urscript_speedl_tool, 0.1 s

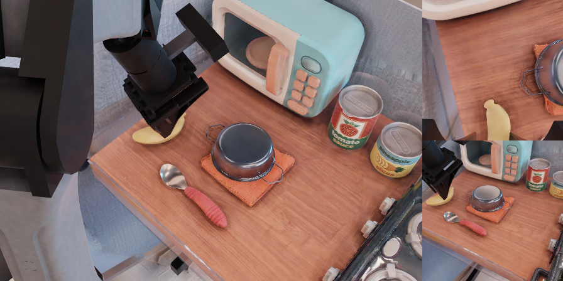R -84 561 435, 29 94 19, 52 1 -85, 44. Camera 593, 0 81 58, 100 0 0

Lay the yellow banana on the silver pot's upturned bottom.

speedl(in_tool([0.000, 0.000, 0.000, 0.00, 0.00, 0.00]), a=5)
rq_move(104)
